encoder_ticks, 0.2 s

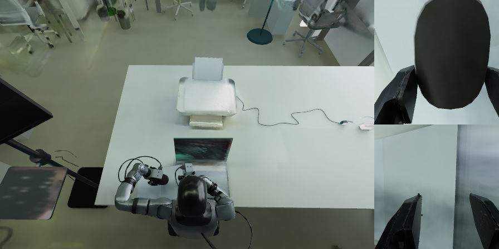R joints -34 -6 40 -20 106 37 -87, 209 64 62, 34 40 -85, 15 -92 -37, 48. L joints -44 104 -59 -10 -31 -11 -62, 187 215 89, -8 -45 -89, -99 16 1, 64. Camera -92 21 1204, 51 2 -86, 3 -100 -1
1664,1982,2505,1824,3252,2468,1061,48,1545,3228,1373,1929,1697,1927,1343,64

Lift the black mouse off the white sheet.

1677,1991,2522,1851,3216,2460,1092,47,1545,3228,1373,1929,1697,1927,1343,23
